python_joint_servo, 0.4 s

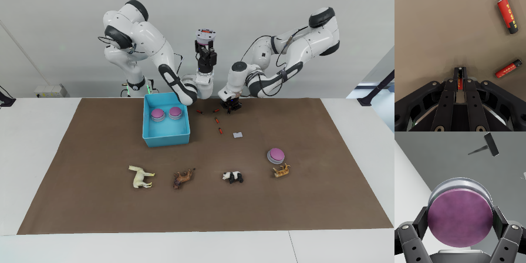R joints 12 30 45 -131 145 31 -144, 263 36 479, 3 -6 100, 86 51 0, 79. L joints 71 54 -103 -158 60 117 -64, 273 208 17, -7 2 -100, -26 -96 0, 10. Camera 1052 -27 891, -58 3 -81, 2 100 2
right.servo_j([0.208, 0.519, 0.789, -2.280, 2.526, 0.545, -2.514])
right.gripper.move(0.079)
left.servo_j([1.238, 0.945, -1.796, -2.756, 1.050, 2.037, -1.116])
left.gripper.move(0.010)

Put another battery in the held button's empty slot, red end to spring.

right.servo_j([0.208, 0.519, 0.789, -2.280, 2.525, 0.545, -2.516])
right.gripper.move(0.039)
left.servo_j([1.330, 1.059, -2.103, -2.667, 0.811, 1.775, -1.022])
left.gripper.move(0.000)
